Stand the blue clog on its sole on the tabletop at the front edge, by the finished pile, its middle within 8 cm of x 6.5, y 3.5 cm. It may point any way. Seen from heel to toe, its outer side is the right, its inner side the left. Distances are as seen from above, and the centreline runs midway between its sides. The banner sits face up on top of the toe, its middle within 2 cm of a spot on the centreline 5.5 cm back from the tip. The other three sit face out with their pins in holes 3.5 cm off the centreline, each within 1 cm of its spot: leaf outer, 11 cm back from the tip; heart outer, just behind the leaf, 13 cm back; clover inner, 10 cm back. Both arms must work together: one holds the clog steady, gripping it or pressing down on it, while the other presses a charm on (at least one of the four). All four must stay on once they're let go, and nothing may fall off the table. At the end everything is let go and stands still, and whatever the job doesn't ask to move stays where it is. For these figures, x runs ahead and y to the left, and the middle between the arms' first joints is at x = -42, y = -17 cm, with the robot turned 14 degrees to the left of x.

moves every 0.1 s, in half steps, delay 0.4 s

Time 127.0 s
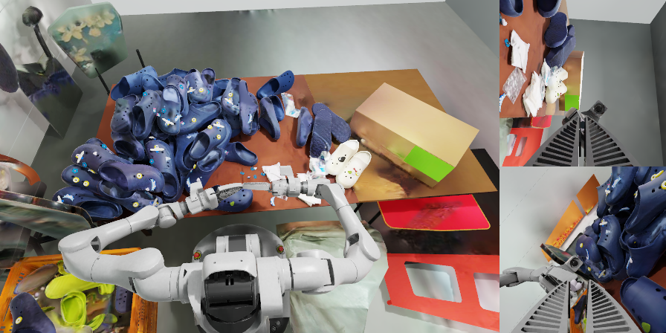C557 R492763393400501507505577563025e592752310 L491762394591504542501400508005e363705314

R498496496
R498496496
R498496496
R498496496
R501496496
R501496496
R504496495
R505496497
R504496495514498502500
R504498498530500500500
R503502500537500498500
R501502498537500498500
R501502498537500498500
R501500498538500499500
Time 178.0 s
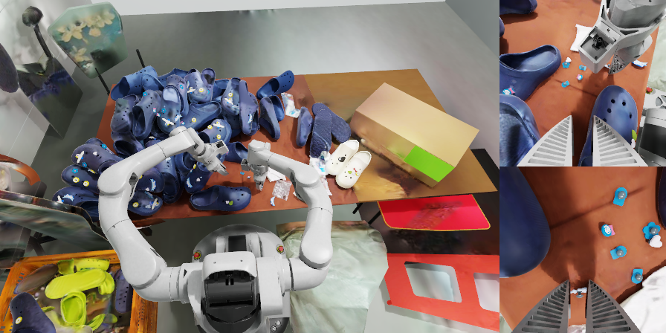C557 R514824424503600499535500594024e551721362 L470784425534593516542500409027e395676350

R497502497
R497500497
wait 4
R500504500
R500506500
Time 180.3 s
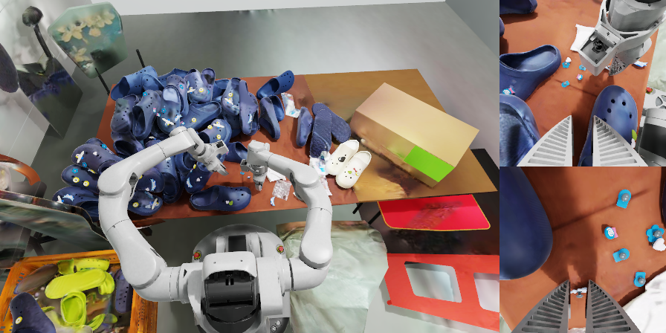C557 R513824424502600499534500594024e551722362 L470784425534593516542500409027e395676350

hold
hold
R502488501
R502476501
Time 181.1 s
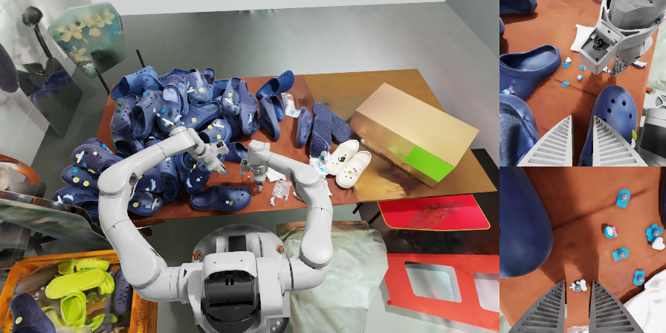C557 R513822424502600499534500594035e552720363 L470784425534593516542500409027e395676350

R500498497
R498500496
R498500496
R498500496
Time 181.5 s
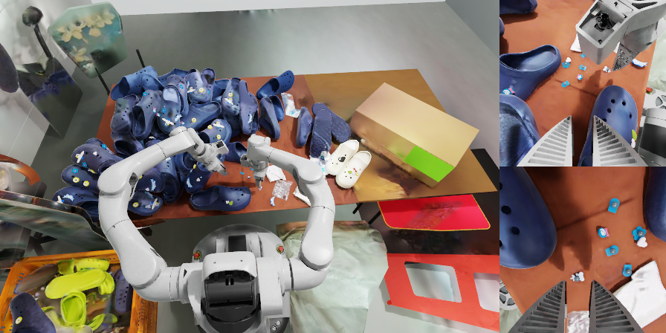C557 R513814425503600499534500594035e554716364 L470784425534593516542500409027e395676350

R498500496
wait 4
R512474489503502508495
R527450478507502517495
R543440479510504519493
R540440479510508522493
R535440475509508526493
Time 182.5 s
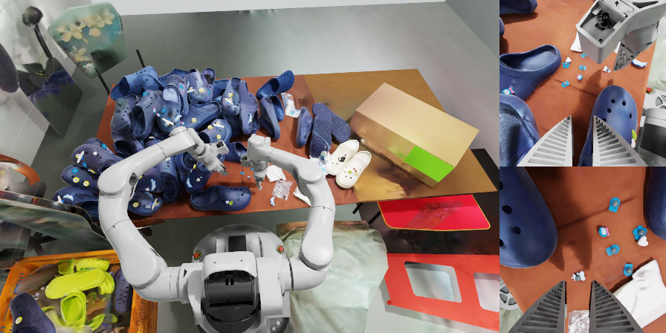C557 R513813423500600499534501594034e559715363 L470784425534593516542500409027e395676350

R530458478506508521493e588492452
R523458480506510524493e579492447 L525510498502498501500
R512438486508510531493 L549518495500496503500
R515436486508514534494 L567526487499496502500
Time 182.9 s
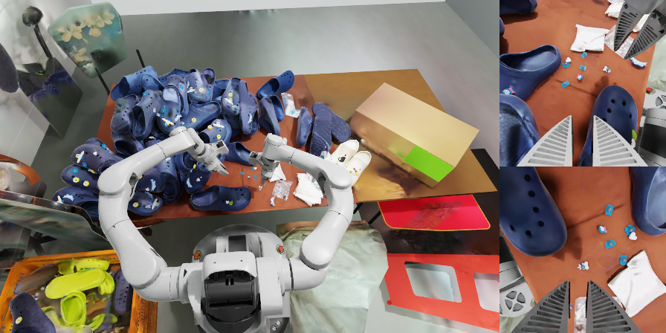C557 R517801419486599506536500593023e575713357 L470784425534593516542500409027e396676350

R512446481505514534495 L566528489497494500500
R510452480505514534500 L563530489497494500500e548512521
R509452481505516534500 L563530489e551508521
R509456478505516534500 L566520497502496501500
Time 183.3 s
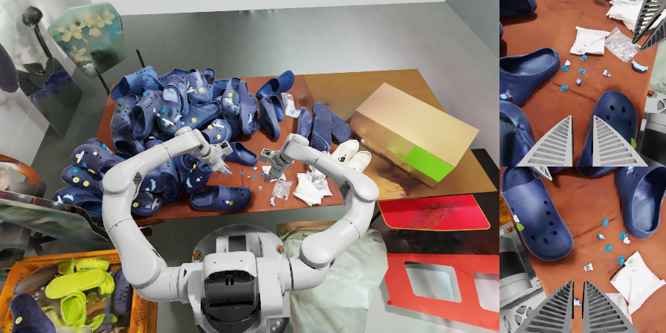C557 R519787415465593512543505590011e593712345 L477786425533593517544501410027e400678352

R508460475505514531500 L569518497500496500500
R508470470505514531500 L566528489497496503500
R505474467506516532500 L566528489499494502500
R505500451503516532500 L567532490499494502500
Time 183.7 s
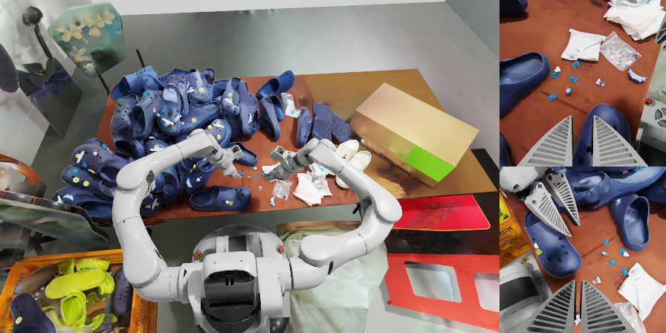C557 R518775411444581519549513586007e605712329 L489791424532593518548501412027e409681356

R496518422498516541500e492640360 L562538490e566510510
R495524400498520551500e474684323 L558544492497496500500e566510507
R507526383498528560500e460704276 L553540507500494500500
R535532379497536564500e451694238 L542546507500494500500
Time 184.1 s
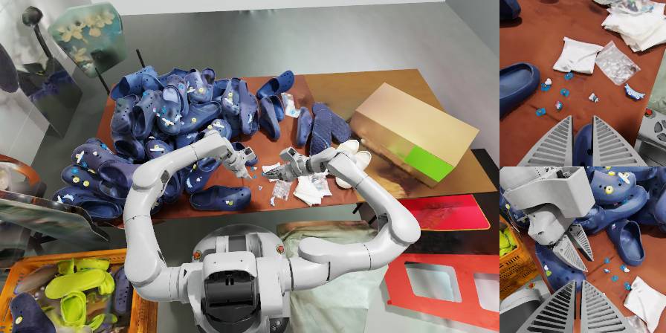C557 R518766409434569528552516584007e611712316 L500795423530594519551501414027e418684359

R565536387495542560500e446668219 L530550502
R588538399495546554500e444634219 L521542503500496500500
R600544423493542539500e453588259 L516524500
R591548433492536527500e456554299 L510522501e523504499
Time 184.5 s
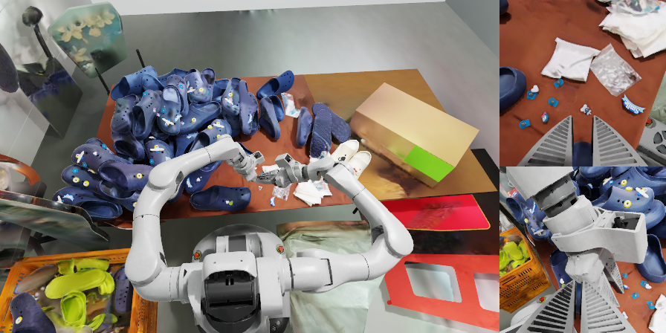C557 R505765400421556526544523587007e608729305 L510805422528594519554500416027e430688360

R556546443491524519500e461528357 L510520504e524502497
R514528459497510513500 L515512508498498499500
R503508481501506508500 L516510500
R505504488502504507500 L511512499
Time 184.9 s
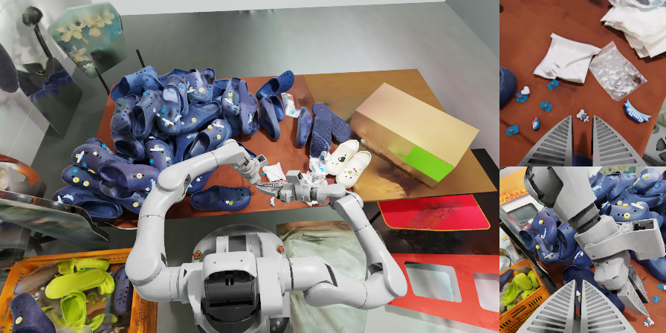C557 R513767389416536540552534578007e602745281 L512812422526595519556501417027e435691360

R505504491502504504500 L508514499
R505506491502504504500 L508514499
R504506490502504504500 L508514499
R504506490502504504500 L508514499500498500500
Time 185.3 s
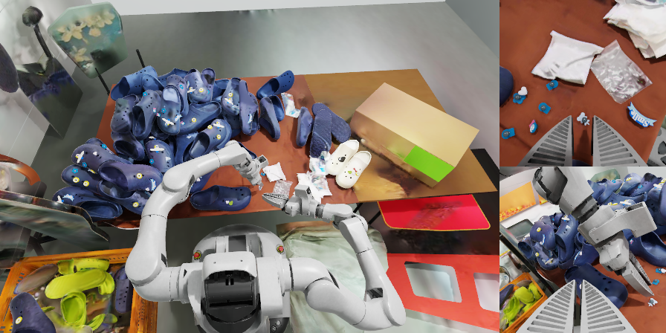C557 R514770383415529543552540575007e596749265 L514814424526595519557501418027e439692360

R501506493 L507508498
R501506496 L505504497
R503504500 L504502498
R503504500 L503502497
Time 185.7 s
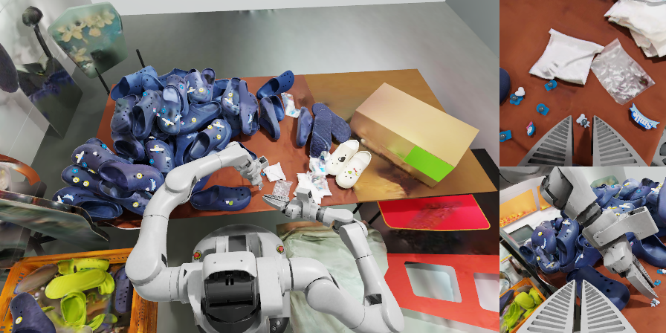C557 R515770381415526546553541574007e594750261 L514816424526595519557501418027e440693360

R503504500 L503502497
R503504500 L503502497
R503504500 L504502498
R503504500 L504502498
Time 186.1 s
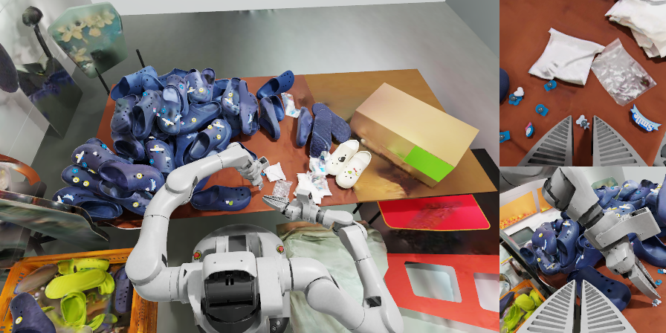C557 R514770381415525546552542574007e594750260 L515816424526595519558501418027e441693359

R504504501 L504500498
L503500497
hold
hold
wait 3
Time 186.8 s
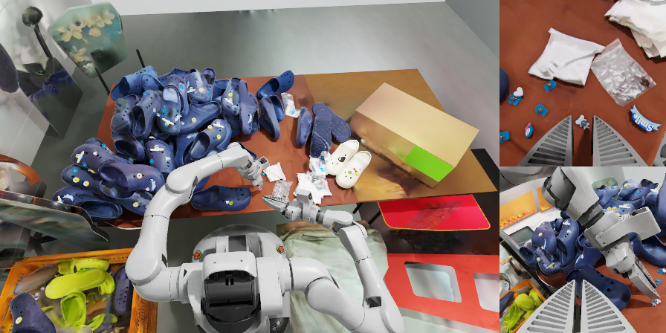C557 R514770381415526546553541574007e594750259 L515816424526595519558501418027e441693359

hold
L502506501500500500495
L502510501500502500495
L502512501500502500494
L503508500500500497494
L503508500500500497495
L502510501
L503512503
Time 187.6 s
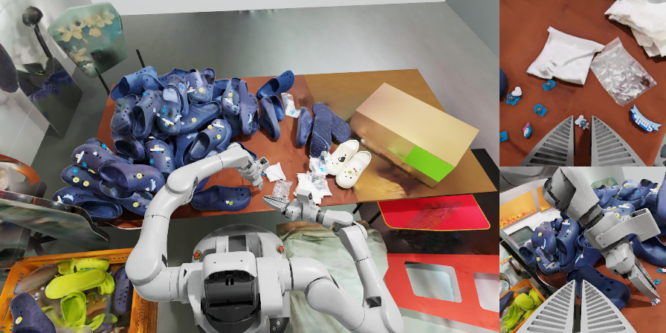C557 R515771381415526546553541574007e594750259 L515817424526595519558501418022e441694359

L502510501
L503508500
L502510501
L502512501
